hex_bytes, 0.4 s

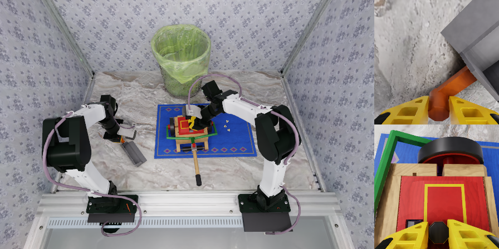R 15 758 442, -65 76 -4, -9 -2 100, 17. L -330 827 410, 1 100 2, -10 2 -99, 17. Camera 853, -1 87 50, 100 1 0

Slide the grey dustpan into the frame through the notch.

800800800800800800FFF7B68547DA7EB7FB44BFFF
